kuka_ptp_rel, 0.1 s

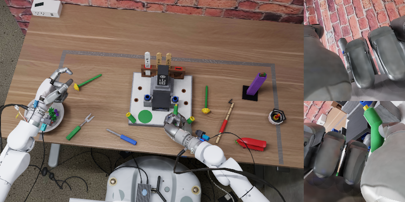R joints -67 -52 -25 -129 -153 22 -12, 463 -65 84, 94 0 -35, 1 -100 3, 15, tips -21 -151 236, -19 -173 237, -2 -142 143, 18 -144 136, 36 -150 126. L joints 98 60 -18 -108 -63 -22 -12, 482 333 321, 37 -91 18, 89 29 -34, 30, tips -47 144 231, -45 180 232, -14 143 136, 7 145 130, 26 151 122. Camera -9 -10 1352, 38 4 -92, 10 -100 0

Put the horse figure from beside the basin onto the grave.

R: PTP_REL {A1 -0.06, A2 0.04, A3 -0.33, A4 0.60, A5 -0.37, A6 -0.62, A7 -0.02}
R: GRIP(6.2)
L: GRIP(32.1)
